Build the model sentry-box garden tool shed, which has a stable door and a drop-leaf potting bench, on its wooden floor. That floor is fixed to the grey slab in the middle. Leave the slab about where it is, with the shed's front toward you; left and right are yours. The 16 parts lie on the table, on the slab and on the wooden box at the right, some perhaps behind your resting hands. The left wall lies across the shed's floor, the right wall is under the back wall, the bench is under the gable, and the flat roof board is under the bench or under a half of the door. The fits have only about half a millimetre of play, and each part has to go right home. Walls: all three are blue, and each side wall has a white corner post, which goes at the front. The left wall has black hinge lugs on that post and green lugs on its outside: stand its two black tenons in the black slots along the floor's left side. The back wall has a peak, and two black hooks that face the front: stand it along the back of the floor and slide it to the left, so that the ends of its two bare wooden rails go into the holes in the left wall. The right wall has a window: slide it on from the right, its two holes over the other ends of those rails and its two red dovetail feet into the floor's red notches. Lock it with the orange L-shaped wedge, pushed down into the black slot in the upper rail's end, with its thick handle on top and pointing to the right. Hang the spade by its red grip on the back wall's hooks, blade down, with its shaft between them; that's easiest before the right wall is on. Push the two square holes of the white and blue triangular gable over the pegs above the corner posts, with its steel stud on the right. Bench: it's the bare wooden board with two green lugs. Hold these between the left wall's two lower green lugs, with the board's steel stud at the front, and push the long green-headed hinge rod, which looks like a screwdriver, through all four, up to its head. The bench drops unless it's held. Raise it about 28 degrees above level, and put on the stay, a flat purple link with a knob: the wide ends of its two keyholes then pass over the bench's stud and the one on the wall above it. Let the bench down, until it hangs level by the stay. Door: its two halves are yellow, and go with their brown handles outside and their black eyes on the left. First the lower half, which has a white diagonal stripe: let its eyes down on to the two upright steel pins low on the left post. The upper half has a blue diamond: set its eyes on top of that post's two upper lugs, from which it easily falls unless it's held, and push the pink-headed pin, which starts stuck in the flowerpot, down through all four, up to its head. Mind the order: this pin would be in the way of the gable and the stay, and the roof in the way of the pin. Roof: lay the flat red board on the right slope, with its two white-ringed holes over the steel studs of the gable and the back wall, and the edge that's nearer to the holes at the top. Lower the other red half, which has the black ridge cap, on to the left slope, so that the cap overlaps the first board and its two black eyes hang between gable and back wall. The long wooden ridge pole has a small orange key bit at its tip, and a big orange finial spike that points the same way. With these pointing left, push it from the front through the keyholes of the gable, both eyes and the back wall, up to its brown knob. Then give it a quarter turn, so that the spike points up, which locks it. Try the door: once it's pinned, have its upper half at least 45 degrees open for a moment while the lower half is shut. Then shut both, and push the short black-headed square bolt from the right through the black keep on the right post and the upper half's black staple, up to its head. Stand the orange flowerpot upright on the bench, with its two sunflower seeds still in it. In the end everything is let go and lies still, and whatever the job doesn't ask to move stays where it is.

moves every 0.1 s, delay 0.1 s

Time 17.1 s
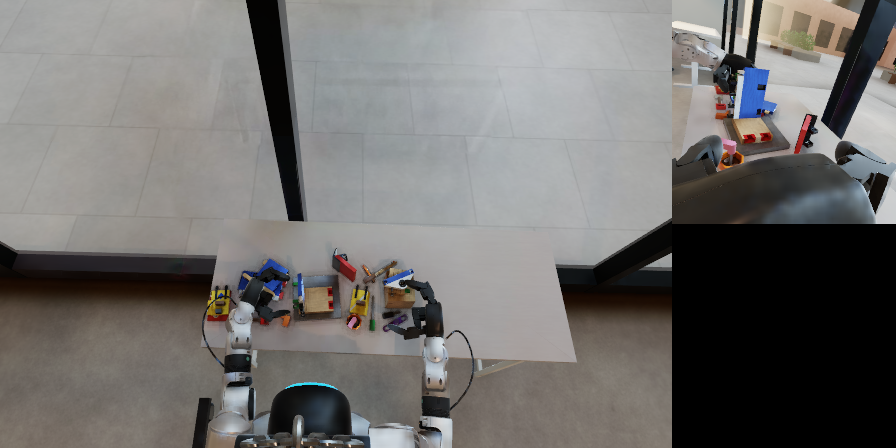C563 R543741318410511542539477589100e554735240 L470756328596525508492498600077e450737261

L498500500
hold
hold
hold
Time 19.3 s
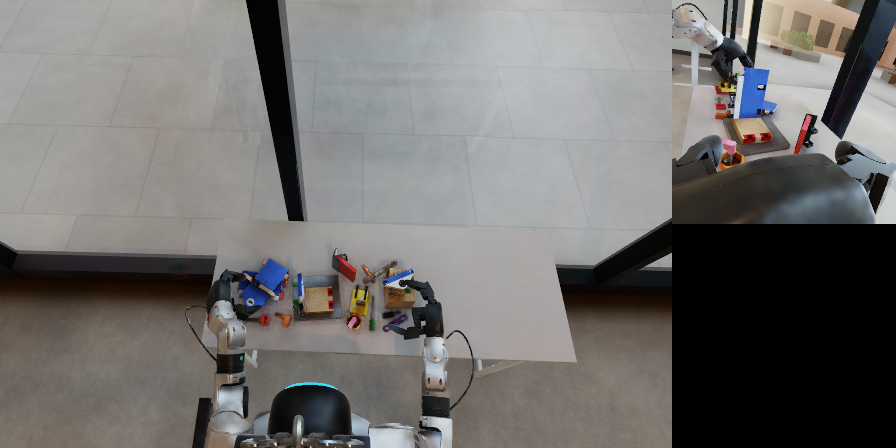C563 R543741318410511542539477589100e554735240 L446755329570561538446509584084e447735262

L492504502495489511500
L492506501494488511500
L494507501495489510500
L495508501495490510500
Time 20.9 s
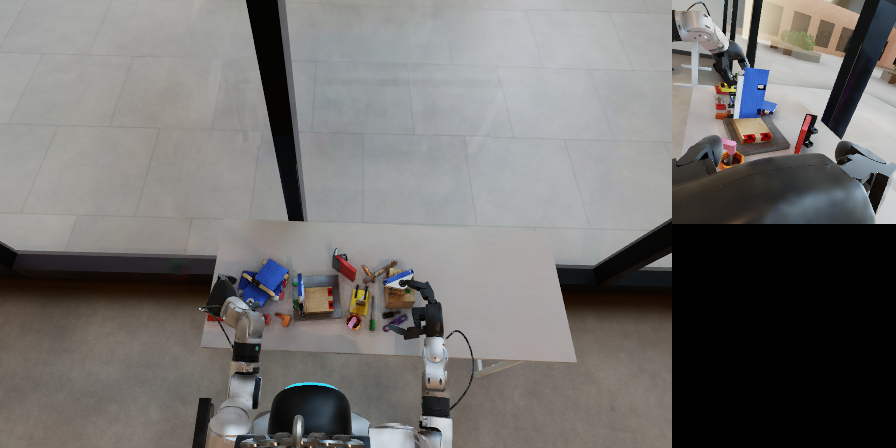C563 R543741318410511542539477589100e554735240 L442759330545578543427504568084e453734267

hold
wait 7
L498494506501499493460
L496488513502499487460
L498497513501499486460
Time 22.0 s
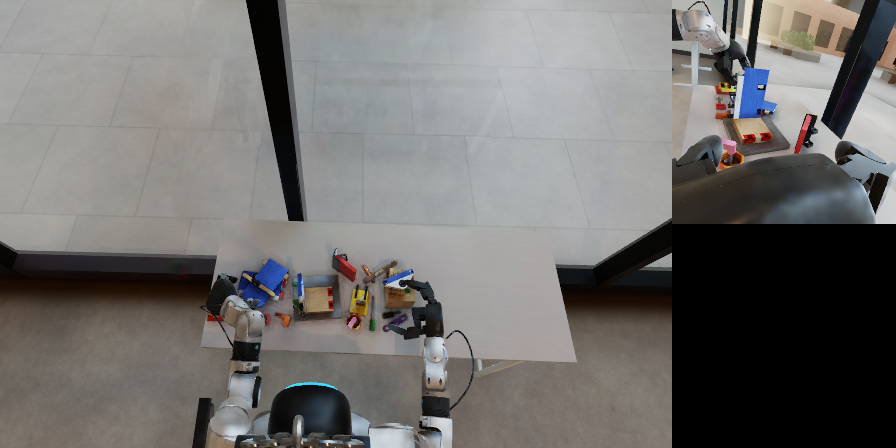C563 R543741318410511542539477589100e554735240 L442758332547577544427505568070e453733268

L500509507500499489469
L502515504500499493480
L501512504501499495490
L502508504501500496500
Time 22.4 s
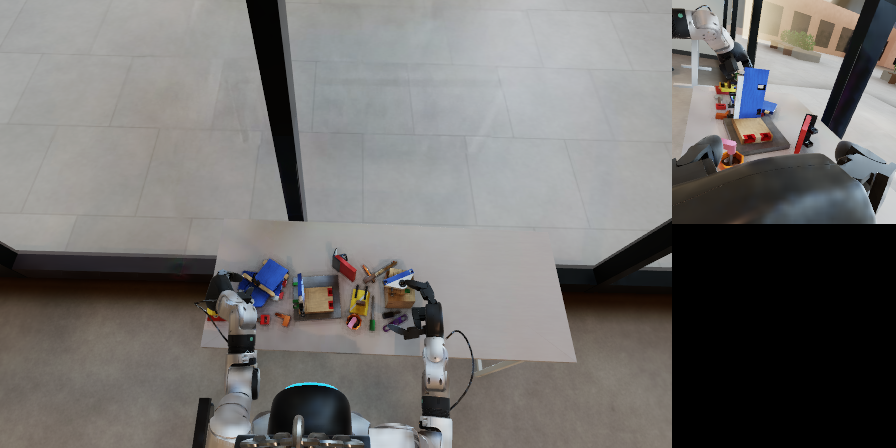C563 R543741318410511542539477589100e554735240 L442759335554571545427513567033e452731271

L503507503
L504507503
L505507504
L505507504
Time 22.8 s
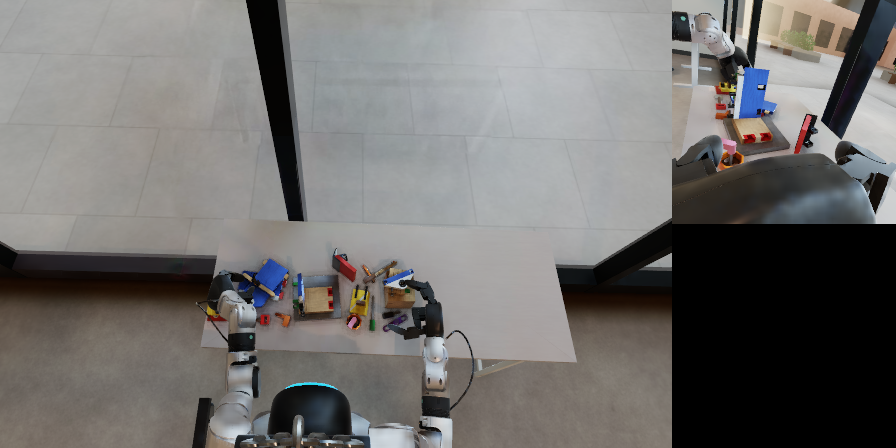C563 R543741318410511542539477589100e554735240 L442762336555570545427514567032e453731271

L504505503
L502502501
hold
hold
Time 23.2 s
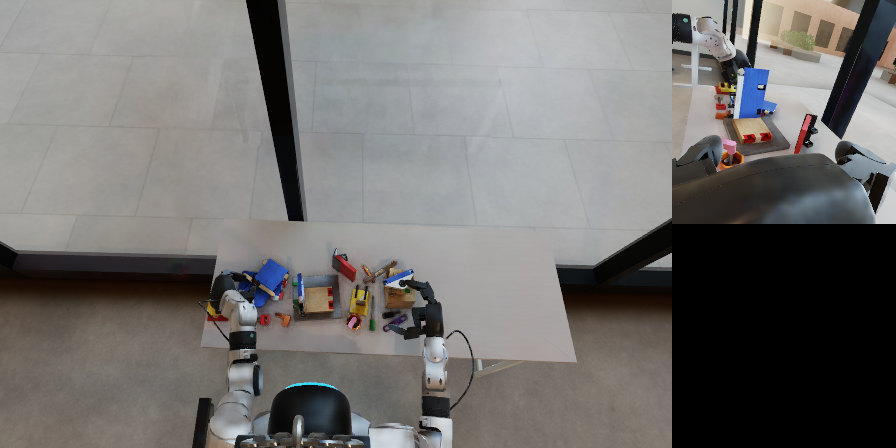C563 R543741318410511542539477589100e554735240 L443764336555570545427514567032e453730272

hold
hold
hold
hold
hold
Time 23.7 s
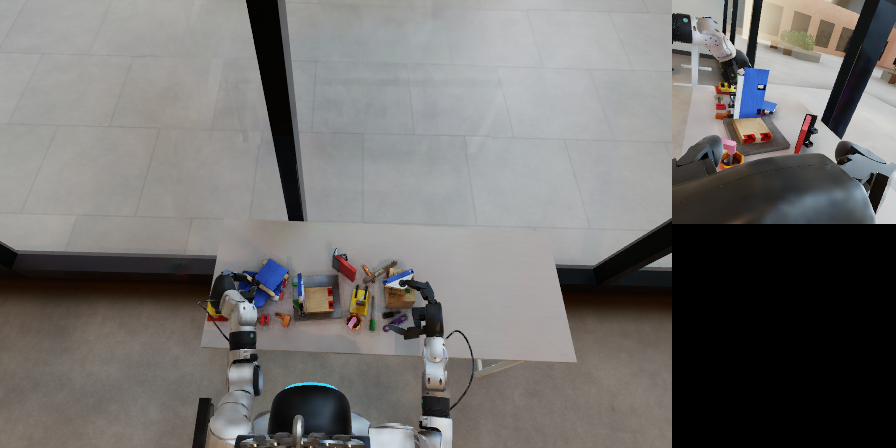C563 R543741318410511542539477589100e554735240 L443764336556569545427514567032e453730272

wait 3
L503504502
L506506504
L506508504
L506508503
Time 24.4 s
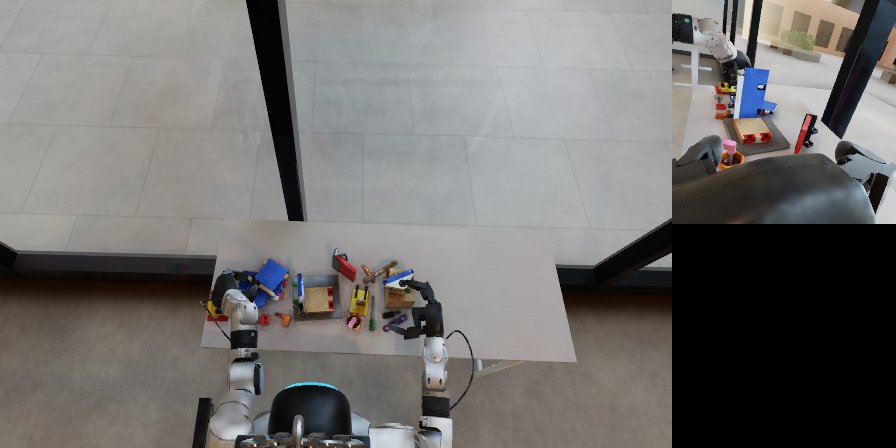C563 R543741318410511542539477589100e554735240 L444764337556569546427514567032e454730273

L505508503
L506507504
L506507504
L506507503
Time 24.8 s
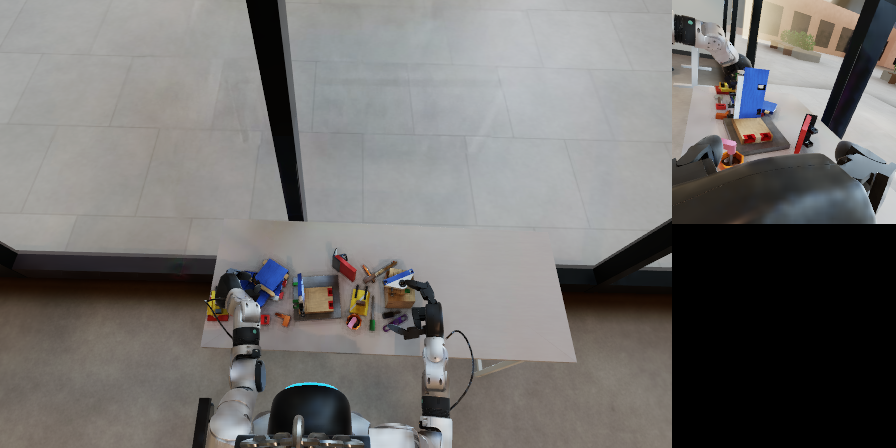C563 R543741318410511542539477589100e554735240 L446766339556569546427515567032e455729274

L504505501
L502503500
L501501500
hold
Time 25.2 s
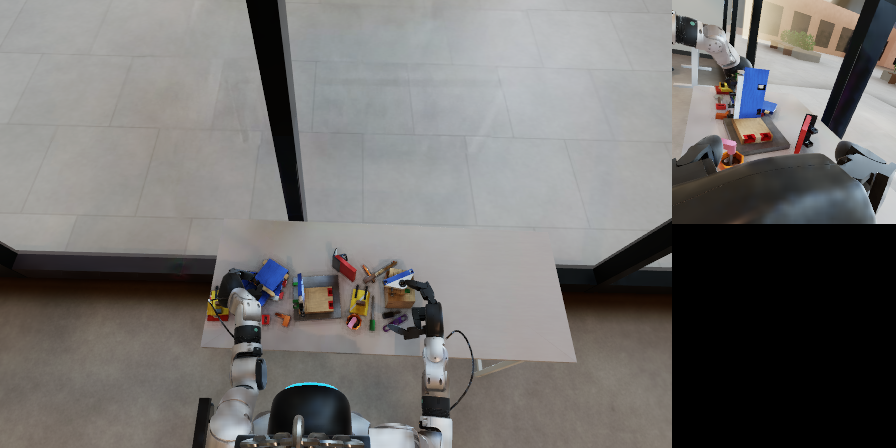C563 R543741318410511542539477589100e554735240 L447768339556569546427515567032e455728275

hold
hold
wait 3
L501501500500500499470
L501501500500500499470
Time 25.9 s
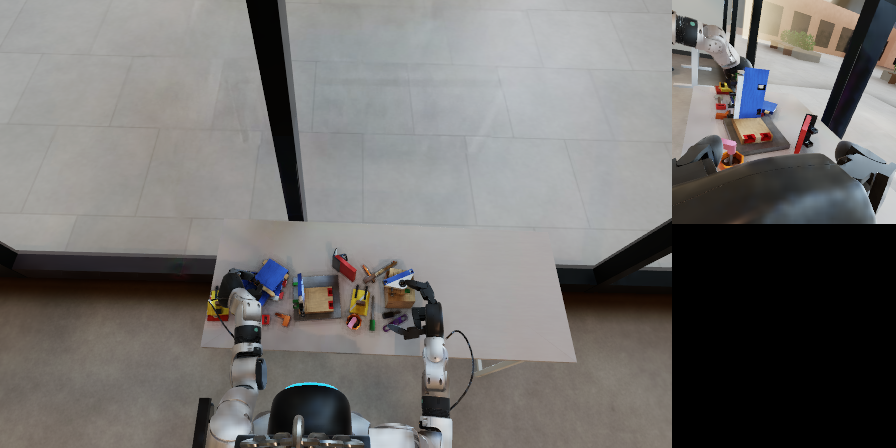C563 R543741318410511542539477589100e554735240 L447768339556569546427515567027e455728275

L500500501500500500479
L500500500500500500483
L500500500500500500483
L499500500500500500483
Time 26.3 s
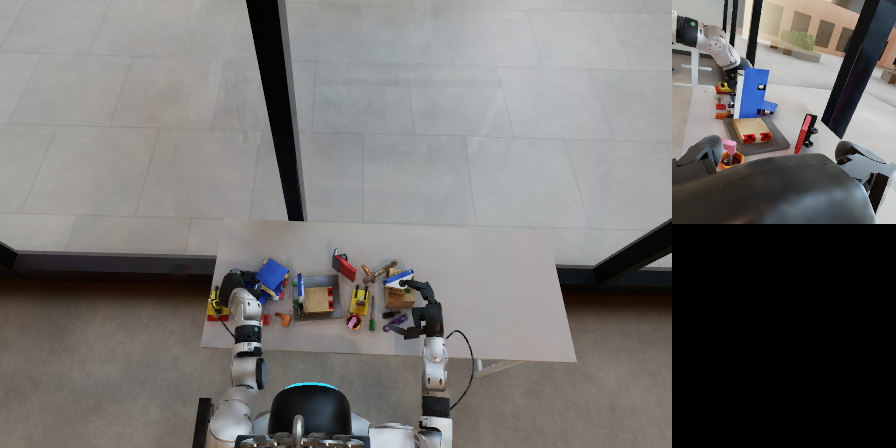C563 R543741318410511542539477589100e554735240 L447768339556569546427515567020e455728275

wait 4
L500495500
L500491500
L500483500
L500477501
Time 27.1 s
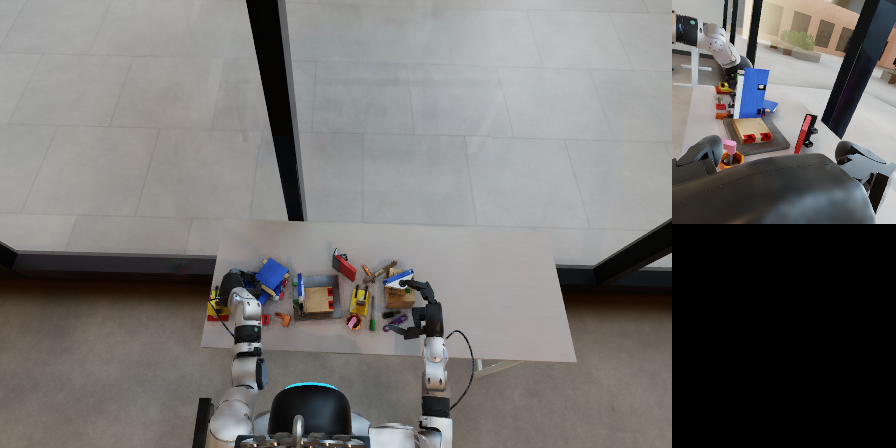C563 R543741318410511542539477589100e554735240 L447766339557568546427516567020e455728275

L500483501
L500491500
L500496501
L500497501
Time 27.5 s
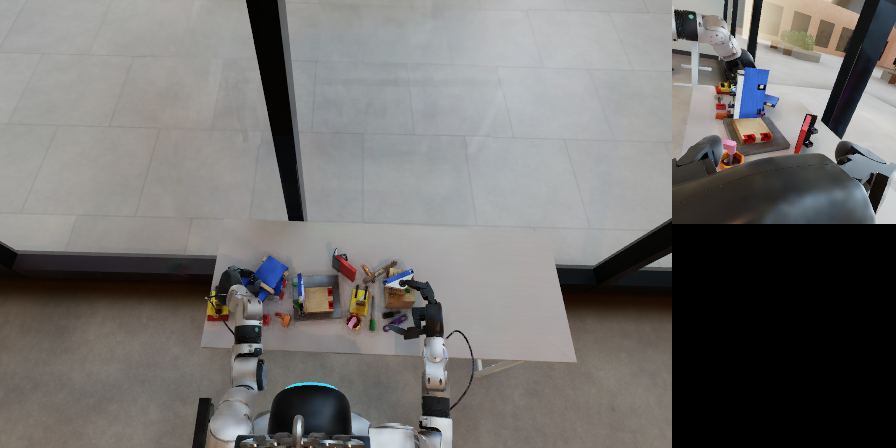C563 R543741318410511542539477589100e554735240 L448762339557568545427516567020e456728275

L499498501
L500498501
hold
hold
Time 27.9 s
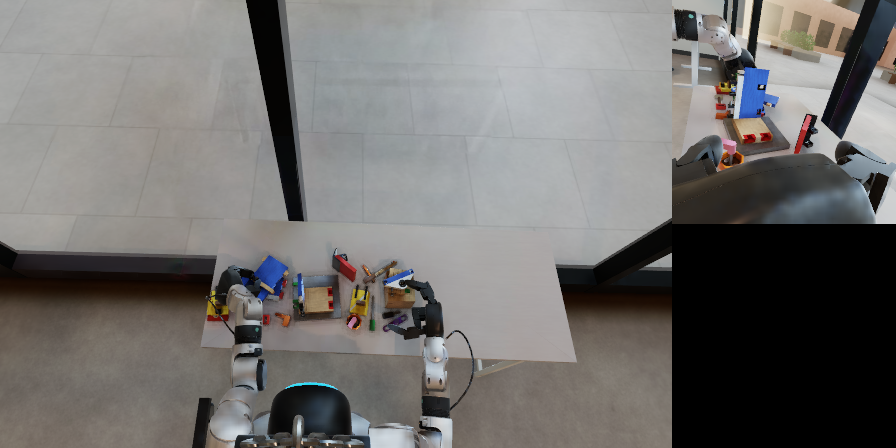C563 R543741318410511542539477589100e554735240 L447762339557569545427516567020e456728275

hold
hold
hold
R493493498508500498460 L498494499500501500490
R485486496515500497460 L496490498
